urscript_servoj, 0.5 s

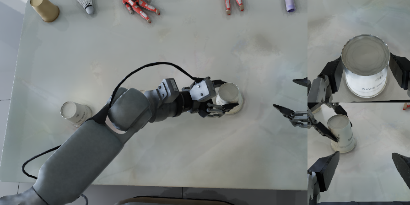R joints -86 28 22 86 33 9 -43, 364 -316 131, 46 64 -62, 81 -59 0, 75. L joints 59 -86 7 -78 14 19 34, 385 -193 60, 29 -73 -62, -92 -38 1, 57. Camera 146 -200 851, 26 26 -93, 7 -97 -25
servoj([-1.5094, 0.4882, 0.3849, 1.5004, 0.5790, 0.1511, -0.7513]) # right
rq_move(65) # right
servoj([1.0241, -1.5071, 0.1300, -1.3681, 0.2515, 0.3386, 0.5872]) # left
rq_move(110) # left

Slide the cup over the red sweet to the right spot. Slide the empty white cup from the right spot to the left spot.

servoj([-1.5094, 0.4860, 0.3874, 1.4994, 0.5803, 0.1511, -0.7524]) # right
rq_move(64) # right
servoj([0.9741, -1.5063, 0.1828, -1.3266, 0.2105, 0.3460, 0.5521]) # left
rq_move(92) # left
